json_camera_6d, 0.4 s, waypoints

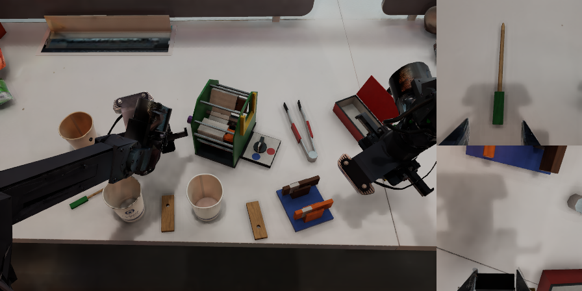R 294 44 701, -8 44 90, -50 -79 34, 25. L -155 -14 802, -15 -16 98, 96 -24 11, 37. Camera 711, -4 -57 -82
{"right": {"position": [0.294, 0.044, 0.701], "rotation": [-0.862, 0.423, -0.281, -0.501, -0.794, 0.343], "gripper": 0.025}, "left": {"position": [-0.155, -0.014, 0.802], "rotation": [-0.216, -0.958, -0.191, 0.965, -0.240, 0.111], "gripper": 0.037}}

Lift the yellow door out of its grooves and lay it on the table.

{"right": {"position": [0.347, 0.089, 0.716], "rotation": [-0.708, 0.689, -0.155, -0.687, -0.622, 0.377], "gripper": 0.000}, "left": {"position": [-0.155, -0.014, 0.802], "rotation": [-0.216, -0.958, -0.190, 0.965, -0.239, 0.111], "gripper": 0.038}}
